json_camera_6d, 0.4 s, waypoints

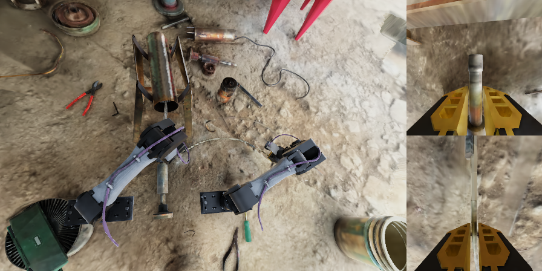R 419 131 1083, -35 22 91, 58 -71 40, 8. L -236 109 988, -38 0 92, 92 5 38, 19. Camera 1025, 18 -35 -92
{"right": {"position": [0.419, 0.131, 1.083], "rotation": [-0.736, -0.666, -0.123, 0.577, -0.712, 0.401], "gripper": 0.008}, "left": {"position": [-0.236, 0.109, 0.988], "rotation": [0.047, -0.999, 0.023, 0.923, 0.052, 0.382], "gripper": 0.019}}

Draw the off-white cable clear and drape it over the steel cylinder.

{"right": {"position": [0.420, 0.129, 1.082], "rotation": [-0.739, -0.662, -0.124, 0.574, -0.716, 0.398], "gripper": 0.000}, "left": {"position": [-0.249, 0.119, 0.997], "rotation": [0.035, -0.999, 0.032, 0.915, 0.045, 0.401], "gripper": 0.044}}
